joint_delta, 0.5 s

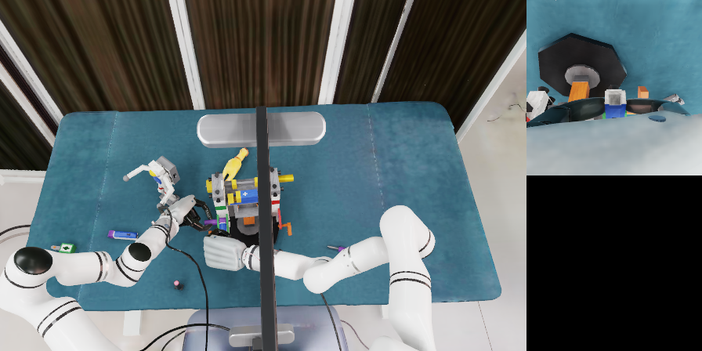R joints 72 -89 17 -103 -51 34 -102, 362 86 160, 46 2 -89, -3 100 1, 19, tips -8 100 116, -26 117 147, -24 69 86, -40 74 74, -55 78 62. L joints -56 -64 -21 -107 -1 35 26, 426 121 159, -15 -73 -67, 97 4 -26, 14, tips -13 98 114, 3 115 148, 10 72 83, 28 75 80, 45 79 71. Camera -43 0 1238, 49 -2 -87, -6 -100 -1

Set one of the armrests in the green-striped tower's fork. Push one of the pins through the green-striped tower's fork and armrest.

R501502503501503498501527t498495508i500509502 L501501499500501496500486t500500501i500499500
